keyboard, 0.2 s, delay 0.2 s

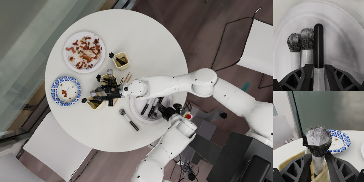R -234 975 37, -95 30 -11, -8 11 99, 18. L 142 1091 -21, -38 80 47, 73 57 -37, 17. Camera 1112, 0 100 6, 100 0 0

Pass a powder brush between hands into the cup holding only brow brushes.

R> z24 L> a1 r1 w1 x17
